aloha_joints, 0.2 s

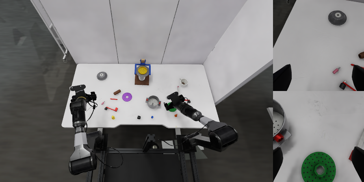R joints 23 76 -25 -42 7 30, 279 -206 106, 62 20 -76, 48 -86 16, 98. L joints 15 48 -43 -1 46 1, 237 370 247, 64 18 -74, 26 -97 -1, 84. Camera -151 46 1043, 47 0 -88, 2 -100 1
[0.254, 0.839, -0.748, -0.012, 0.803, 0.013, 0.85, 0.408, 1.321, -0.428, -0.741, 0.122, 0.529, 0.99]

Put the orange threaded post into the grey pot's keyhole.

[0.254, 0.839, -0.748, -0.012, 0.803, 0.013, 0.85, 0.335, 1.235, -0.532, -0.337, 0.587, 0.258, 1.00]
